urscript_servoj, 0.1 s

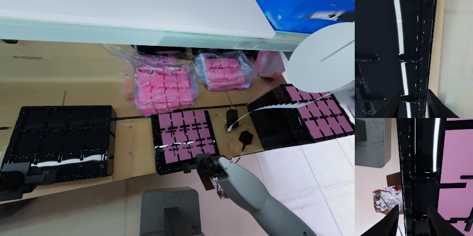R joints -6 -21 45 89 63 -34 76, 392 -60 72, 1 0 -100, 99 12 1, 35. L joints -18 53 0 -85 -36 -1 68, 365 589 145, 0 0 -100, -100 -7 0, 33. Torso joints -65. Base. Camera 389 186 739, 36 -19 -91, -4 -98 19
servoj([-0.1052, -0.3699, 0.7784, 1.5520, 1.1072, -0.5948, 1.3287]) # right
rq_move(157) # right
servoj([-0.3164, 0.9295, 0.0027, -1.4757, -0.6232, -0.0141, 1.1910]) # left
rq_move(163) # left
set_torso([-0.065])
set_base([0.000, 0.000, 0.0000])

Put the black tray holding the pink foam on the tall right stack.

servoj([-0.0930, -0.3591, 0.7579, 1.5520, 1.1222, -0.5863, 1.3318]) # right
servoj([-0.3115, 0.9240, -0.0041, -1.4651, -0.6265, -0.0180, 1.1860]) # left
rq_move(159) # left
set_base([0.000, 0.000, -0.0004])
